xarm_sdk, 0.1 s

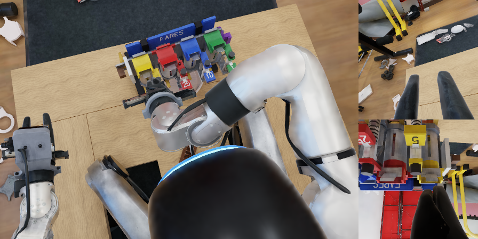R 325 9 409, 75 -2 -66, 3 100 1, 0. L 329 244 425, 96 -10 -26, -20 -90 -40, 21. Camera 118 34 942, 21 -9 -97, -38 -92 0
right.set_servo_cartesian([325.3, 9.2, 408.7, 178.8, 48.8, 177.1])
right.set_gripper_position(0)
left.set_servo_cartesian([329.1, 244.3, 425.4, -123.6, -61.7, -65.6])
left.set_gripper_position(205)

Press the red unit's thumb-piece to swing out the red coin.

right.set_servo_cartesian([321.6, 7.5, 407.8, 179.5, 46.5, 178.3])
left.set_servo_cartesian([329.0, 244.3, 425.5, -123.7, -61.8, -65.5])
left.set_gripper_position(210)
